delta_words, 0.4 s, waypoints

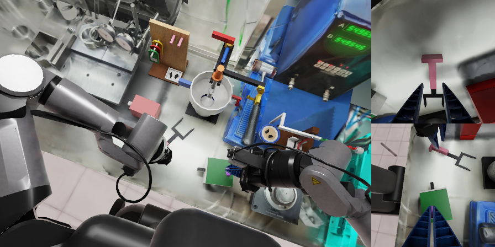R 175 735 57, -53 85 5, 26 10 96, 3. L -36 832 137, 10 99 10, -71 0 70, 34. Camera 882, 6 96 26, 100 -6 0

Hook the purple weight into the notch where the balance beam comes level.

R right 67 up 16 away 34 tipaway 2 cw 29 tipright 3 close 3 L right 0 tipaway 0 open 1
